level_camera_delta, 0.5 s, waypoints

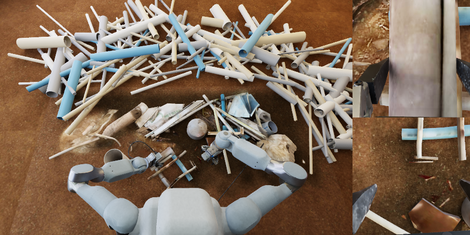R 216 1277 260, -21 97 -16, -60 0 80, 100. L -104 1447 292, 40 87 31, 61 0 -79, 74. Camera 1567, 1 91 41, 100 -1 0

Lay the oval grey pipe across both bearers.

R500500500500500500501 L513551516500500500459
